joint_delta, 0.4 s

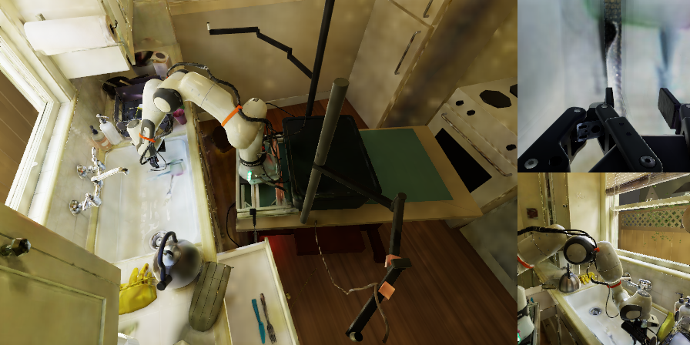R joints -22 60 3 -97 -7 157 -28, 589 -202 61, -2 -1 -100, -25 97 0, 48. Camera -10 757 1273, -3 -58 -81, -100 4 0

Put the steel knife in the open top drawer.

R508564491555499523509499
